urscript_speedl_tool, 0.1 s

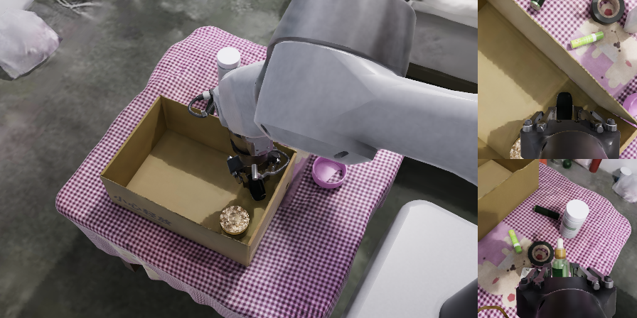R 99 781 692, -51 86 0, -17 -10 98, 30. L 33 846 448, 7 100 7, 95 -8 29, 29. Camera 869, 0 86 51, 100 0 0

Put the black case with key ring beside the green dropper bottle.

speedl(in_tool([-0.020, -0.061, -0.052, -0.10, 0.68, 0.25]), a=5) # right
rq_move(209) # right
speedl(in_tool([0.021, 0.024, -0.096, 0.00, 0.00, -0.02]), a=5) # left
rq_move(208) # left
